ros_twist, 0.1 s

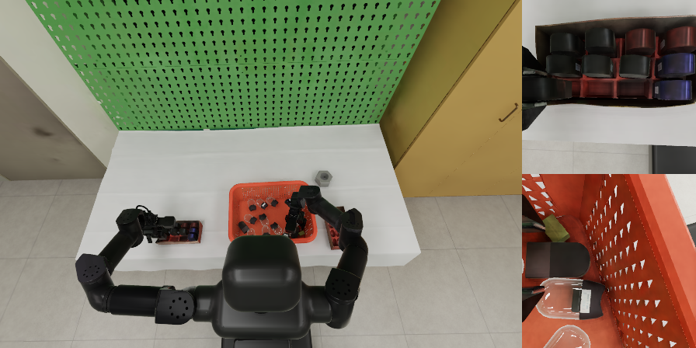R 420 -167 40, -22 -8 -97, 26 96 -13, 50. L 353 531 122, 0 0 -100, -100 -3 0, 22. Camera -89 -21 1403, 53 3 -85, 1 -100 -2

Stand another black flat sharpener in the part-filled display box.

right_twist: {linear: {x: -0.012, y: -0.001, z: -0.031}, angular: {x: 0.00, y: 0.00, z: 0.00}}
right_gripper: {position: 0.049}
left_twist: {linear: {x: -0.003, y: 0.001, z: -0.029}, angular: {x: 0.00, y: 0.00, z: 0.00}}
left_gripper: {position: 0.000}
